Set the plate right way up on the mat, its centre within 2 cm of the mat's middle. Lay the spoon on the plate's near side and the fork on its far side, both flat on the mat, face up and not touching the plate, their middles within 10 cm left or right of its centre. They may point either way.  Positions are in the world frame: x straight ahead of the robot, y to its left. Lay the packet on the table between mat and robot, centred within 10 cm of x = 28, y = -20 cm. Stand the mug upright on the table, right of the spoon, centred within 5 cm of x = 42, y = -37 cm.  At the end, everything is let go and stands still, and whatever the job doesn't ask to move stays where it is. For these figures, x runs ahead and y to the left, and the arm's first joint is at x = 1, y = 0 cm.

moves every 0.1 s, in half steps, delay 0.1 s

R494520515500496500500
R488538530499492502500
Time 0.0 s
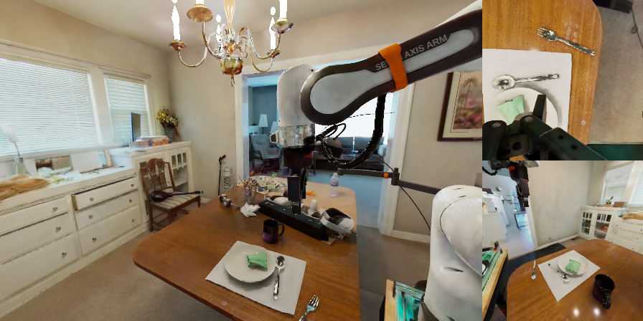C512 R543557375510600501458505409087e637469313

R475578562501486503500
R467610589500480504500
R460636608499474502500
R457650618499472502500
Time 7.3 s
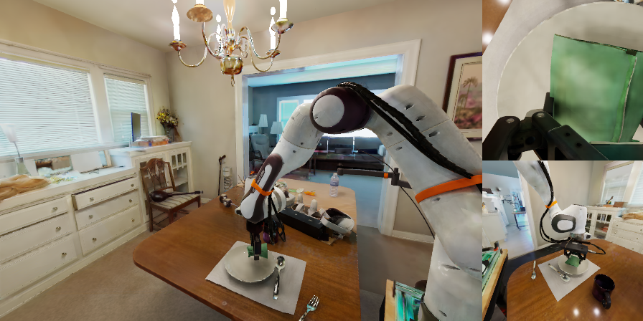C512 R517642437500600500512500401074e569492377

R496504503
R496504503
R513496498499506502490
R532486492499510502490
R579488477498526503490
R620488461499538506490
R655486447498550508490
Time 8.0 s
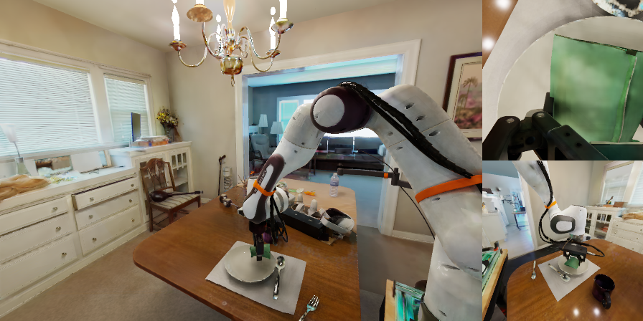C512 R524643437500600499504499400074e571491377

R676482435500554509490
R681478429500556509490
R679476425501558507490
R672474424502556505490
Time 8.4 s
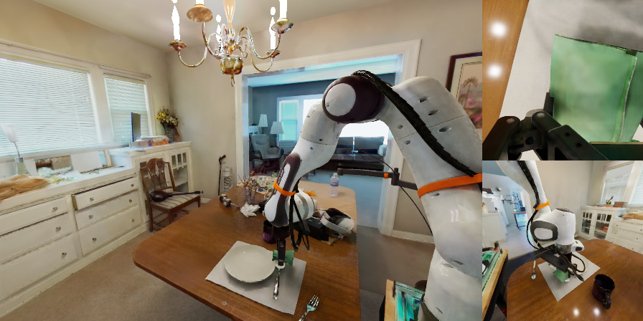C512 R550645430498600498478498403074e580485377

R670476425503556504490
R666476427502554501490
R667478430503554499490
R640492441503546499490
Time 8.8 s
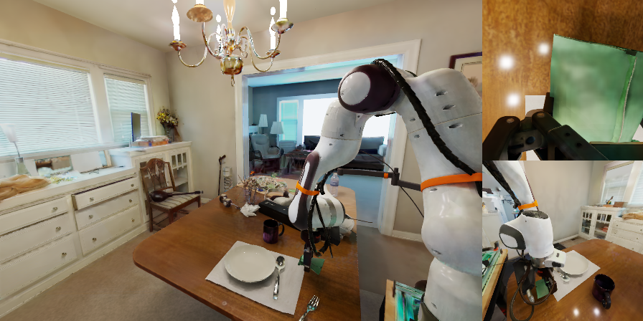C512 R576645421499600498452498413074e590480376

R614508451503538499490
R568520469503522499490
R532528483502510497490
R507536492
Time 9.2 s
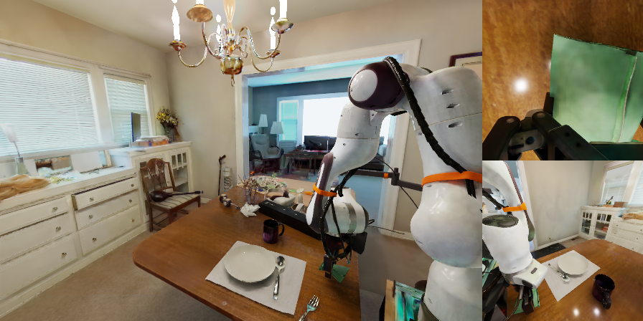C512 R591647415500600498438499421074e596480379

R495542497
R495544502
R495544504
R497532505
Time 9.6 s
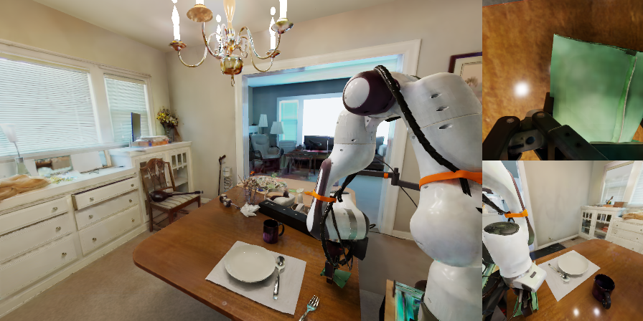C512 R591652414502600498439499420074e595483383

R499522506
R498510508e496512511
R498504508e497506505
R496500507
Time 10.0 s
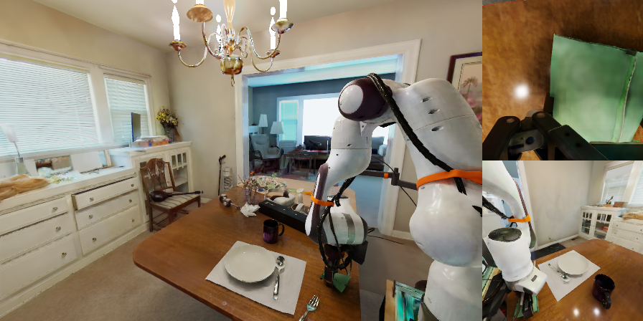C512 R591655414502600498438499421074e595486386

R497500505
hold
hold
hold
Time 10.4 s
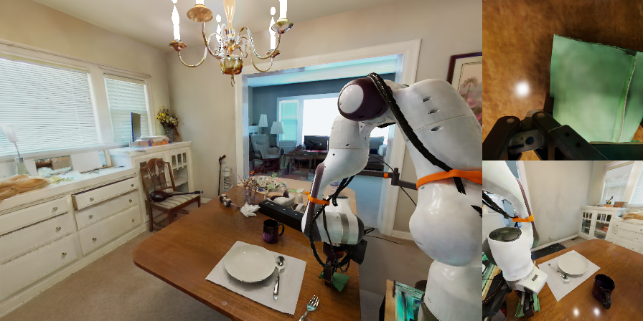C512 R590655415501600499438500421074e594486386

hold
hold
hold
hold
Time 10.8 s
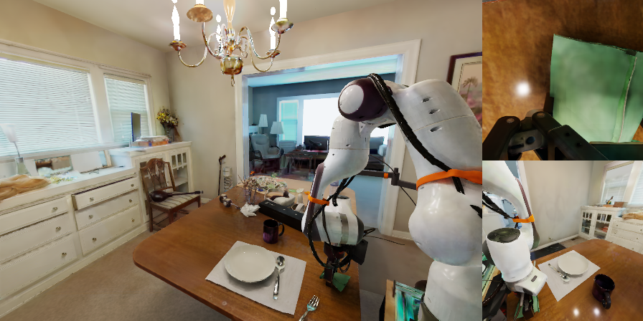C512 R591655415501600499438500421074e595487386

hold
R498500499499500497514e489500496
R498498499499500497514e489498496
R498498499499500497514
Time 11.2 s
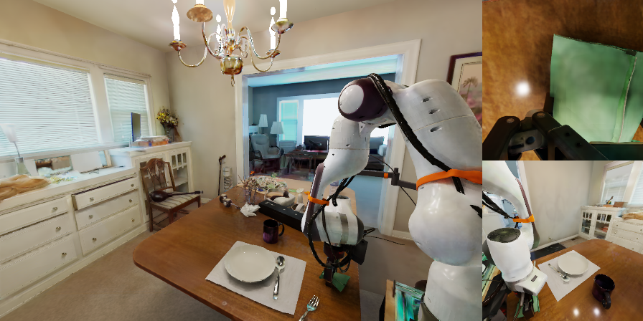C512 R591655415501600499439500421080e595487386

R500498500498502499507
R501494498
R502488497
R502476497499502502500
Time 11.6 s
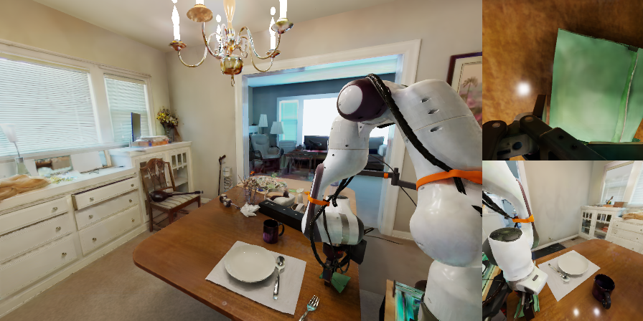C512 R591655416502600499438501421087e594486386

R498466495
R497450494499502506500
R498436492501502507500
R488422489500508509500
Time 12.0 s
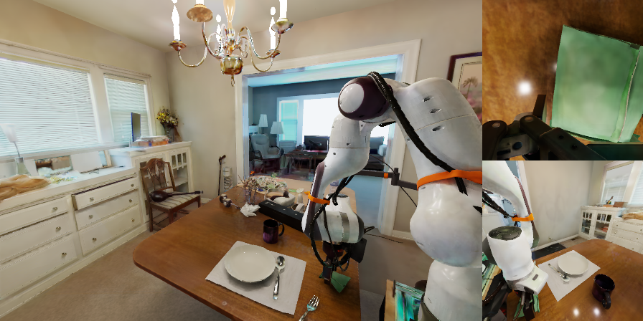C512 R590652417501600500438500422087e595484383

R476414485499516511500
R430422477497544514500e494438408
R390432471496568516500e474452415
R352452466497586517483
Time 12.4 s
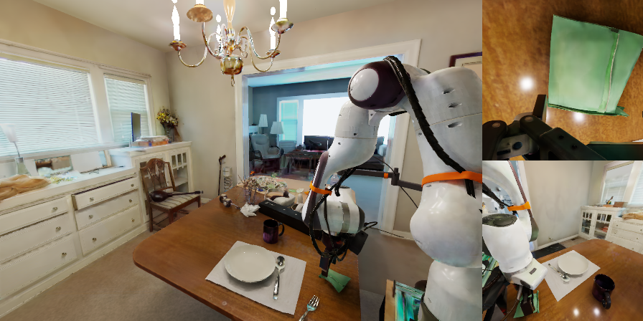C512 R585643416496600500425497434087e594478375

R330468465497594519483
R328482468496600516473
R334488477494604515483
R344494484495604513472
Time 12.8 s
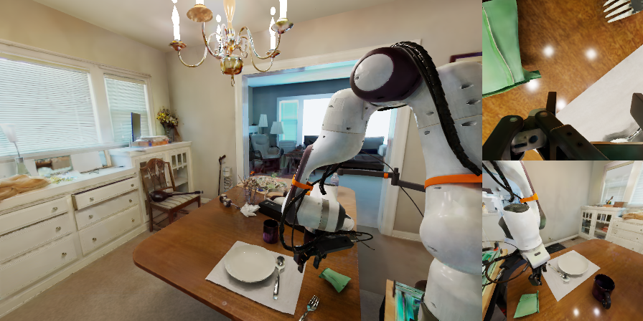C512 R560639411488599502404489476062e586476368

R348500486494602510480
R379516492495584509475
R409528495494566506485
R452530503495542504486
